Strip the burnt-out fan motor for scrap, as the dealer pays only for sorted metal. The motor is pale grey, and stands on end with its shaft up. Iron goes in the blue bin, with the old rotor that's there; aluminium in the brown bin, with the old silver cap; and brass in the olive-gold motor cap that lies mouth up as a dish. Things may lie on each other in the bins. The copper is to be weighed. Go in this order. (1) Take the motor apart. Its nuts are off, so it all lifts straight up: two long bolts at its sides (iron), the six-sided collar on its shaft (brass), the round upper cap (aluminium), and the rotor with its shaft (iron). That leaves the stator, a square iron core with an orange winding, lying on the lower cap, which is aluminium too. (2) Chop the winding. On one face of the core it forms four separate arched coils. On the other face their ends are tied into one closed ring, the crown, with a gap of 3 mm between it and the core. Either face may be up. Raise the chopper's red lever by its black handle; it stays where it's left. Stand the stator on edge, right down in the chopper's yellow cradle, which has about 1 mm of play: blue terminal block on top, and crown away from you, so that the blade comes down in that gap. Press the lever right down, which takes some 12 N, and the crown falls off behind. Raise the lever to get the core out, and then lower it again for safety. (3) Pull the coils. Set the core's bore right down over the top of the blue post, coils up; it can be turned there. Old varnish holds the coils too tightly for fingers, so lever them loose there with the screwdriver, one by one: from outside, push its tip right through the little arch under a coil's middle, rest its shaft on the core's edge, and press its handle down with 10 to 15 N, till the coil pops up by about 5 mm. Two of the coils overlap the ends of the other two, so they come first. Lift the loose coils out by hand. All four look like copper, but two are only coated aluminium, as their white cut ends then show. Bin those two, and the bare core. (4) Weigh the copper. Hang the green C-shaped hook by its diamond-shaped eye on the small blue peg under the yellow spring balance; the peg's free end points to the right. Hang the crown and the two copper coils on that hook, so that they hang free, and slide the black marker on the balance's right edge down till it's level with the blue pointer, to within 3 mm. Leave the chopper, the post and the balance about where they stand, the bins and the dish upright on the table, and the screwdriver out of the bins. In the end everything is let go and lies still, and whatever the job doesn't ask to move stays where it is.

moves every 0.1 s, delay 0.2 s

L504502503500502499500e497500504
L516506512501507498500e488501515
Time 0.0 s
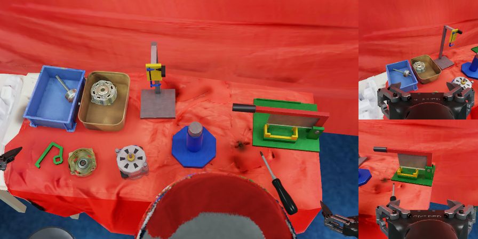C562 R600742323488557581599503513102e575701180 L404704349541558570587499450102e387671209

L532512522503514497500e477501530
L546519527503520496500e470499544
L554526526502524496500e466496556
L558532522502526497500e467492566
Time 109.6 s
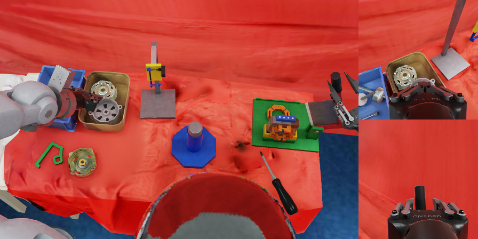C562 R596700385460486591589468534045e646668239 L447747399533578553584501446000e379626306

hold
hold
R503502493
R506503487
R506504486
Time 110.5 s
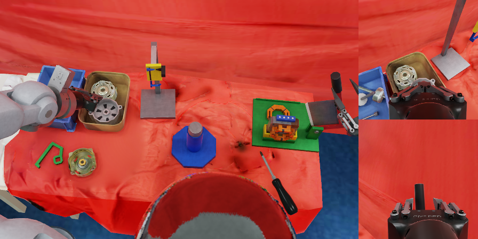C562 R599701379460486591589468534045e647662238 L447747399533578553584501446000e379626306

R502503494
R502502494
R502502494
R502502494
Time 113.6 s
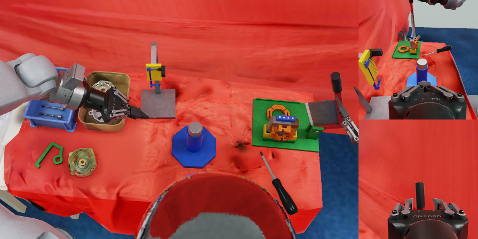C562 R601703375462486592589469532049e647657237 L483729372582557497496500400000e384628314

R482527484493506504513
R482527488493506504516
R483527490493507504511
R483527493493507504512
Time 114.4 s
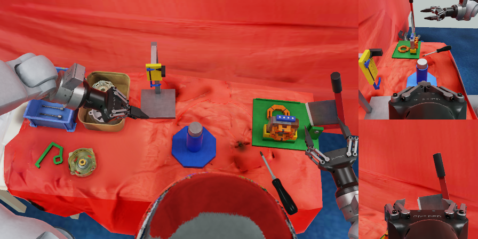C562 R589726367485503599597484516084e645669235 L483729372582557497496500400000e384628314

R486529505493509505500
R485528505494508505505
R484527506494508505500
R487526506494508504505
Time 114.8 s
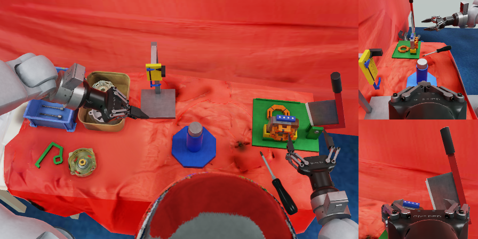C562 R583739368496513599600492505090e639686233 L483729372582557497496500400000e384628314

R489521506495507503500
R491518505496505503500
R495510503498503502500
R497509503498502501500
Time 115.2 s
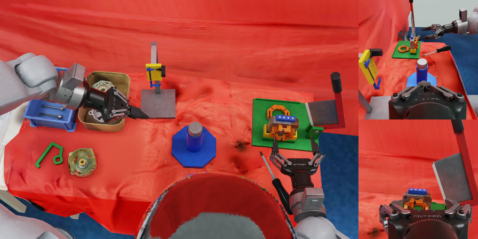C562 R578748369505521598600497496095e633698233 L483729372582557497496500400000e384628314

R497510503497503501500
R497510503497503501500e489515498
R496507503e490513498
R498506502499502501500
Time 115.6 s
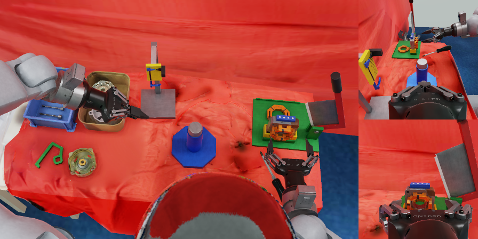C562 R577752370508525597600499492095e629703234 L483729372582557497496500400000e384628314

R499507502
R499506502498502501500
R499506502
R497503502499501500500
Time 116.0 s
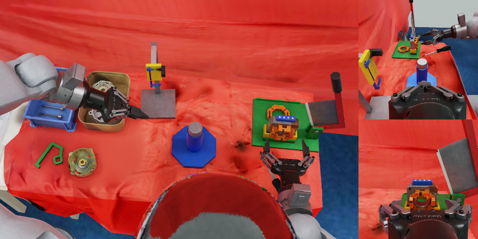C562 R576755370510527596599500490095e627707233 L483729372582557497496500400000e384628314

R499502502
hold
hold
hold
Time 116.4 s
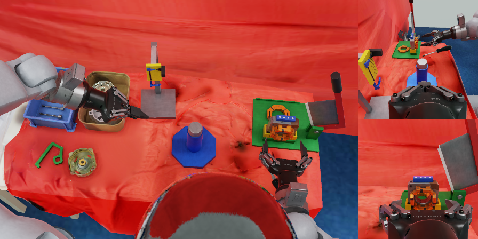C562 R575756371511528595599500489095e625709234 L483729372582557497496500400000e384628314

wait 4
R501503510
R502506520
R504506523501501501500
R504506522
R503505518
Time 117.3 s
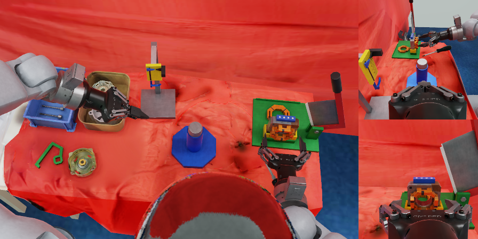C562 R576757377511527596599500489095e624711237 L483729372582557497496500400000e384628314

R503504515
R502503508500500500460
R502501503500500500460
R501500501500500500460
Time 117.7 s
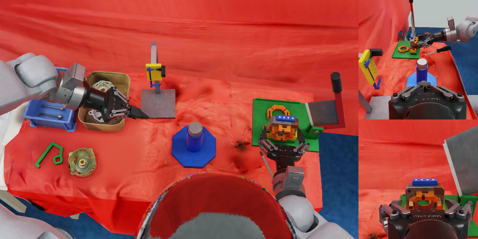C562 R576759383511527596599500488084e621714240 L483729372582557497496500400000e384628314

R499500500500500501460
R499500500500500501460
R499500500499500501460
R499494503
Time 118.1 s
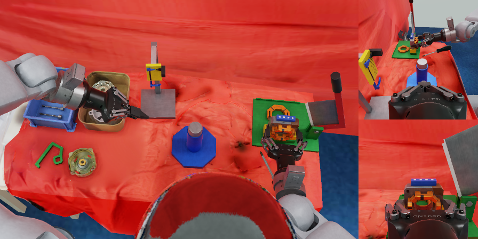C562 R577759383512527596599500488080e621714241 L483729372582557497496500400000e384628314

R500487505
R500469504e502497497
R500452504e504495495
R499459504504500501490
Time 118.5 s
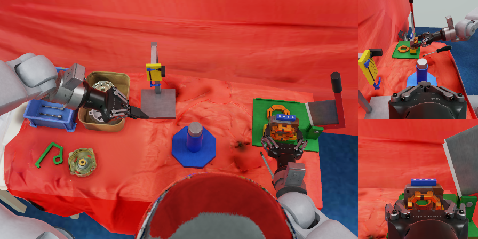C562 R577757383511531594599499488080e622714241 L483729372582557497496500400000e384628314

R499477503504500500490
R499491501
R499491502
R499491502
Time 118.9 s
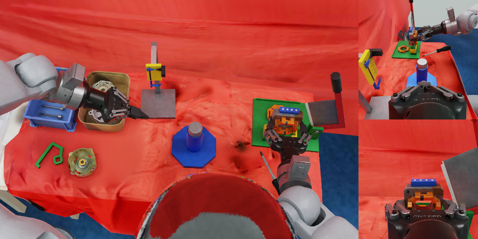C562 R577749384512529595599500488080e623713240 L483729372582557497496500400000e384628314

R499490502
R499490502
R499490502
R499490502
R499490502
R500493502
R501495502
R501497501
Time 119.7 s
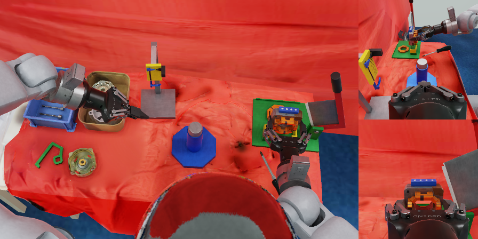C562 R577748384511528595599500488080e623713240 L483729372582557497496500400000e384628314

R501497501
R501497501
R500497501
R500497501
R500497501
R500498501
R500498501
R500498501
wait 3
R493497500499494495490
R486496498497488489490
R484496497496486487490
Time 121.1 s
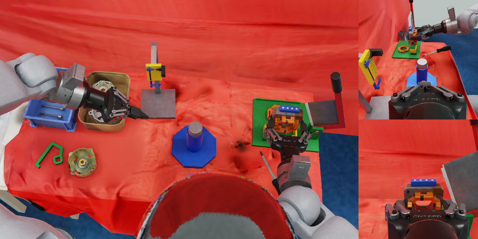C562 R576747384509528596600497491080e624711241 L483729372582557497496500400000e384628314

R484497497496487487490
R485496497496487486490
R484496496495487486490
R485496497496487487490
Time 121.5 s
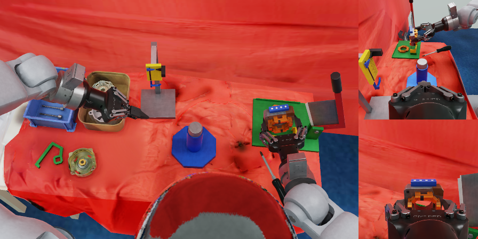C562 R569745383496533594597478512080e630705243 L483729372582557497496500400000e384628314

R484495497496486487490
R486497497496487486490
R486495498496487487490
R485496497496487487490
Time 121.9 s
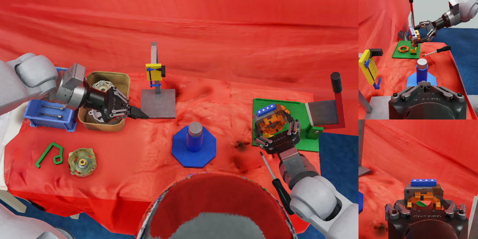C562 R562744381485541590586460533080e635699248 L483729372582557497496500400000e384628314

R486495498497488487490
R486496498496488487490
R486496498496487487490
R486495498496487487490
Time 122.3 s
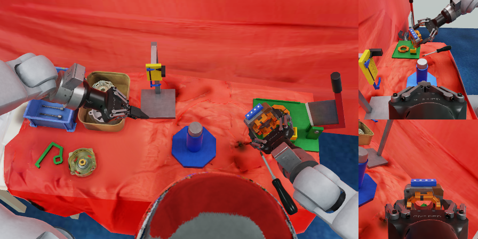C562 R555742380476550583568448551080e638693254 L483729372582557497496500400000e384628314

R487495498496488486490
R486495499497488487490
R486494499497487487490
R489496499496487486490
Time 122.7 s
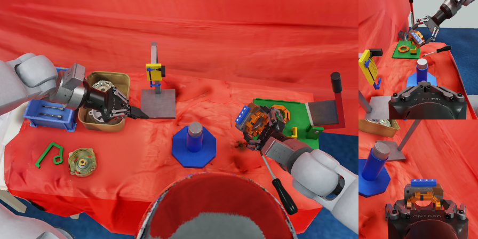C562 R548741378470559575546440566080e640684266 L483729372582557497496500400000e384628314

R491495501497488485490e500429554
R491495502497488485490e492434551
R492495502497487484490
R492495503497488485490
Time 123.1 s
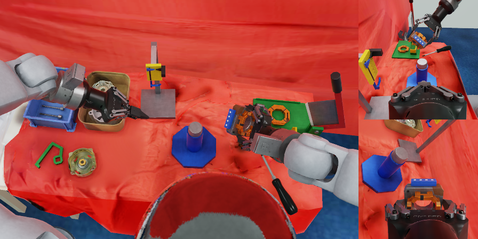C562 R541739376468569565520438576080e640661285 L483729372582557497496500400000e384628314

R491496503497488485490
R491496503497488485490
R492495504497489486490
R492495505497489486490
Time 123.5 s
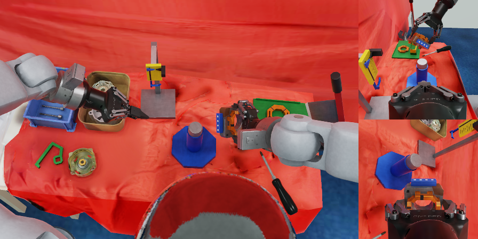C562 R534738374471579554491442581080e632642300 L483729372582557497496500400000e384628314

R491495505498488486490e466459527
R490495505498488486490e462457525
R492495505497489486490
R491495507497489486490
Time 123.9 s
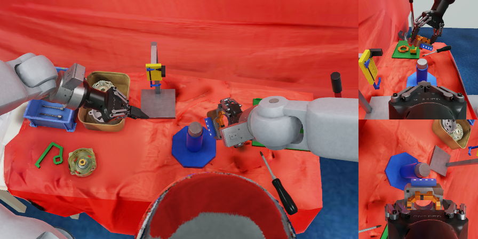C562 R528736372478587544463450579080e619628311 L483729372582557497496500400000e384628314

R491494508498489486490
R490494507498489486490e454468514
R490494507498489486490e454471512
R491493507498489486490
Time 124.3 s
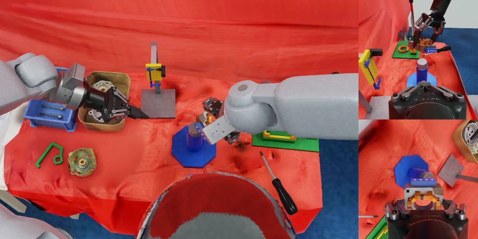C562 R522735370487593535439465571080e602616318 L483729372582557497496500400000e384628314

R490493508498490487490
R489493508498490487490
R487493508498489487490
R487494508498490488490e474509512
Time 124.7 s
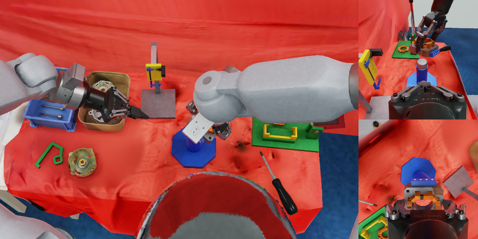C562 R517733369500596529421483559080e585609322 L483729372582557497496500400000e384628314

R488496508499491489490e482517514
R490500506499497495490
R495505504500500499490
R501507506e508521509
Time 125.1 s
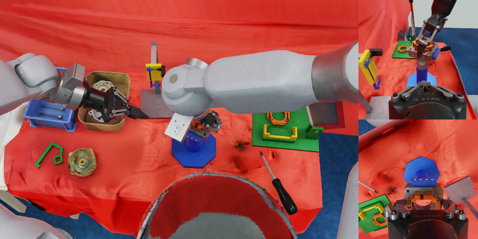C562 R512732369511596527411497546080e576611326 L483729372582557497496500400000e384628314

R502509505500502499490e511526511
R499508502
R499506504500502500490
R501506505e506518506
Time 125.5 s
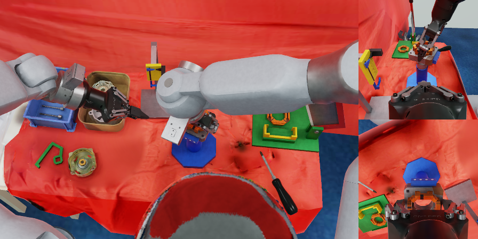C562 R512735369512596527411498545080e577617329 L483729372582557497496500400000e384628314

R502507505e509523507
R500506502499503501490
R501502503
R502501505
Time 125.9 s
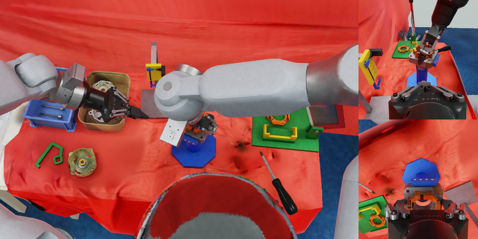C562 R511737369512596527410499544080e578622331 L483729372582557497496500400000e384628314

R502501504
R502501504
R502500504
R502500504
R502501504
R502501504
R502500504
R502500504
R502501504
R502500504
R502500504
R503504506499502500490
R504507507498502500490
R505510506499503500490
R504511505500503500490e507521505
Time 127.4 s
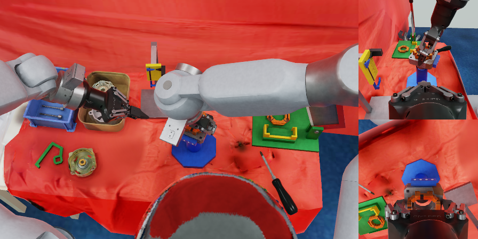C562 R511738370512596525410500543080e579624332 L483729372582557497496500400000e384628314

R503512504e508524506
R502513502499504501490
R502508503499503501490
R502508502
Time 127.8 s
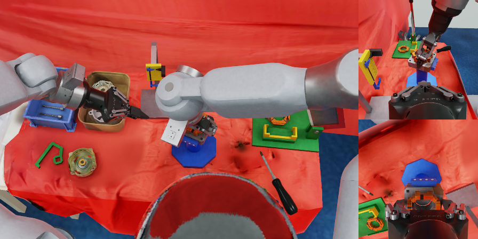C562 R512742371512596525410500544080e580629333 L483729372582557497496500400000e384628314

R502509502
R502509502e503516503
R502506502e504515502
R501506502500504501490
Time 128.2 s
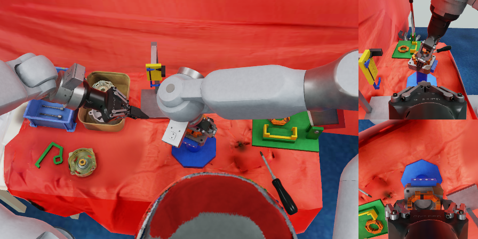C562 R512745371512596525410500543080e581632333 L483729372582557497496500400000e384628314

R501506501500503500490
R501507501
R501507500
R501506500e502510501
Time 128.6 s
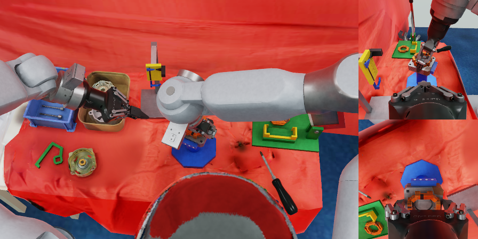C562 R512746371512596525410500544080e581635334 L483729372582557497496500400000e384628314

R501505500e502510501
R501506500
R501506500
R501505500
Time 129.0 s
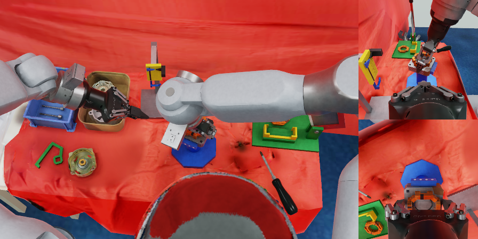C562 R512746371513596525410500544080e582637334 L483729372582557497496500400000e384628314

R501505500
R501505500
R501505500
R501506500
R501505500
R501505500
R501506500
R501505500
R501505500499502501519
R501506500499502501519
R501505500500502500516
R503505500499503500506
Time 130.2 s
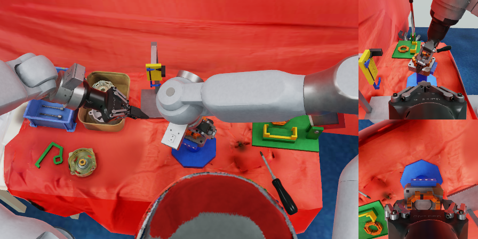C562 R511746371511596526410499544093e582637334 L483729372582557497496500400000e384628314

R504505499
R504505499
R504505499
R502494496
R501483493
R500470492
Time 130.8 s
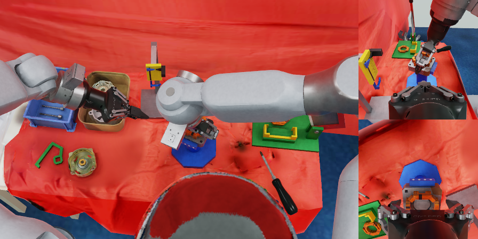C562 R511745370512596525410499544098e582635334 L483729372582557497496500400000e384628314

R500464490500503501500
R510469491500505508500
R521477492500508514500
R529482492500510517495
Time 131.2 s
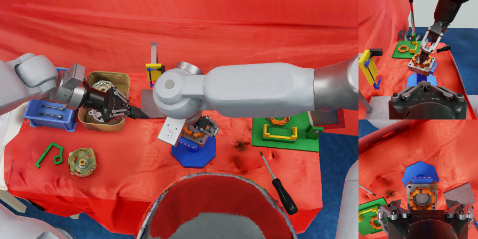C562 R511731367507596526411495545098e590630329 L483729372582557497496500400000e384628314

R527483490500509518495
R528484490499509517494
R528485490498509517500
R528485491498509518495
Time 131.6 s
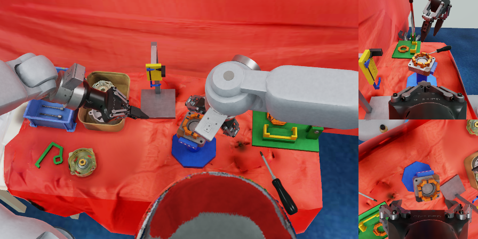C562 R521722365486595528420472554093e614632316 L483729372582557497496500400000e384628314

R528485491499510518500
R528486491499510517495
R528486490498509517500
R528485492498509518495
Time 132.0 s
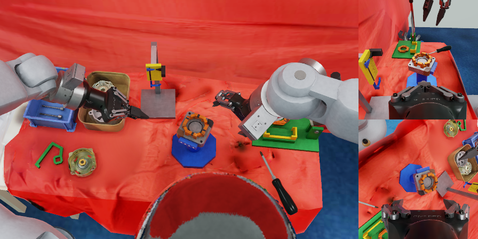C562 R531713362465588531436453561088e634639294 L483729372582557497496500400000e384628314

R529485493499510518500
R529485493498510518495
R529485492498509518500e513521440
R530486495499510518495e508519442
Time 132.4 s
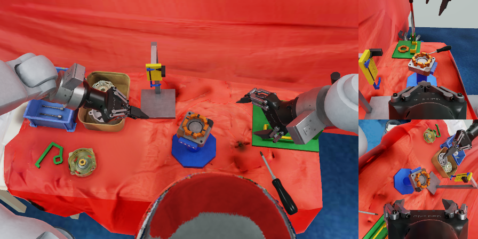C562 R541704358446577535456439566082e645646270 L483729372582557497496500400000e384628314

R529488495498510518500
R529490496498510517495
R530491500499511517500
R531494501499511517495
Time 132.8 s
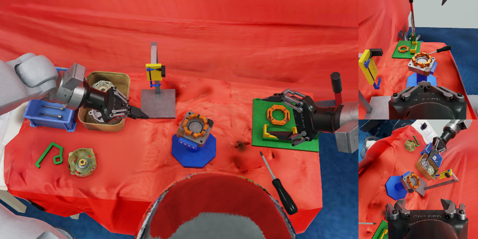C562 R551696356433561542480430568077e648651248 L483729372582557497496500400000e384628314

R531497501498510517500
R531499502498511517495
R531500504498512517500
R531503505498511517495
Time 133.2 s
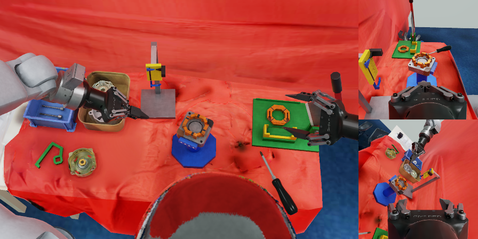C562 R560690356426542552505426567071e647653233 L483729372582557497496500400000e384628314

R531505506498511516500
R532508508497512516495
R531509509497512516500
R531513510498512515495
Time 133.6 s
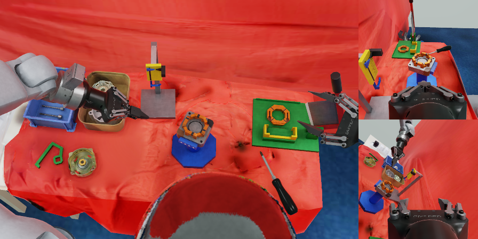C562 R570688358425523562531430564066e645652225 L483729372582557497496500400000e384628314

R531514511498512515500
R530517511497512515495
R530519513497512514500
R529522514497512514495
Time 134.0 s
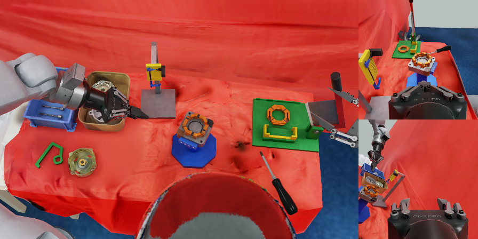C562 R580688362432507573554438557061e645652225 L483729372582557497496500400000e384628314

R529523515497513514500
R527526515497512512495
R523525513497510510500
R520523511496509508500
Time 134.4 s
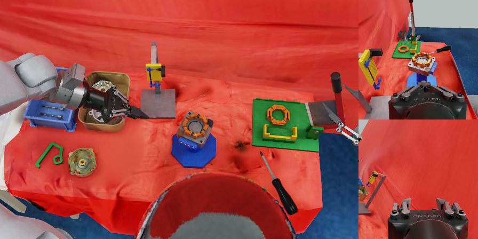C562 R589692368443493582573450546055e646652229 L483729372582557497496500400000e384628314

R518521509496507506500
R515519507497506505500
R514518506497506504500
R512518505497505503500
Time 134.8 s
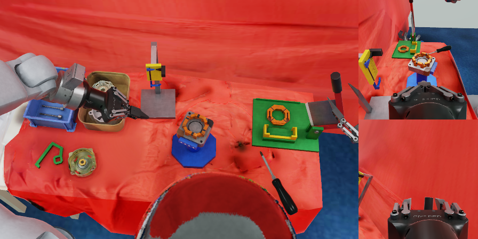C562 R594696373452489587582458540053e647652234 L483729372582557497496500400000e384628314

R512516504497504503500
R511516503497504503500
R511515504497504502500
R510516503497503502500
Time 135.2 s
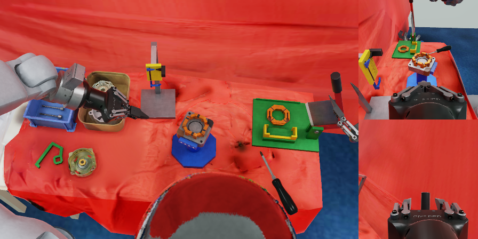C562 R596697374456487589585462537053e647653238 L483729372582557497496500400000e384628314

R511515503498504502500
R510515502497503501500
R507513500497502500500
R508511500497502500500
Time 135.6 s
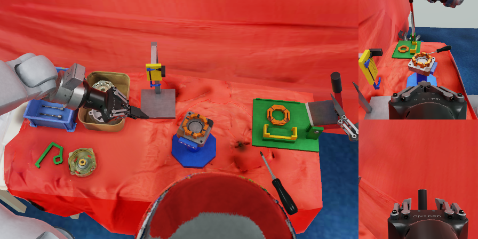C562 R597699375457486589586464535053e648653239 L483729372582557497496500400000e384628314

R507511500497502500500
R508511500497502500500
R507511500497502500500
R508511500497502500500
